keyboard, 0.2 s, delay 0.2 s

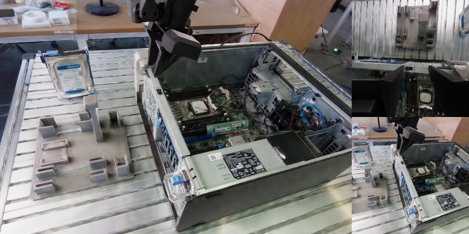R -14 258 389, -28 93 -23, -35 13 93, 42. Camera 487, 8 72 68, 99 -11 0

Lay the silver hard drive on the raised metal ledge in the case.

> a47 f3 w31 k1 q1 j5 z17
